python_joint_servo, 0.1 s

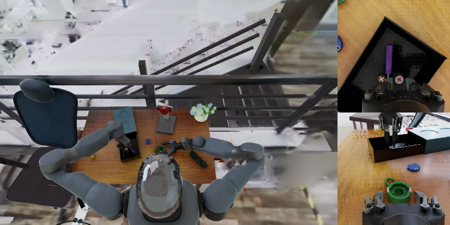R joints 7 44 -79 92 54 8 -23, 414 28 12, 9 86 -50, 99 -10 -1, 66. L joints -22 -28 72 -102 9 0 72, 417 292 20, 0 0 -100, -74 68 0, 30. Camera -94 -32 1268, 55 1 -84, -1 -100 -1
right.servo_j([0.119, 0.762, -1.374, 1.608, 0.947, 0.141, -0.409])
right.gripper.move(0.066)
left.servo_j([-0.389, -0.488, 1.261, -1.772, 0.157, -0.005, 1.248])
left.gripper.move(0.030)

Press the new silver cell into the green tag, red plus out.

right.servo_j([0.107, 0.765, -1.355, 1.605, 0.940, 0.132, -0.414])
left.servo_j([-0.385, -0.490, 1.264, -1.766, 0.160, -0.003, 1.245])
left.gripper.move(0.029)
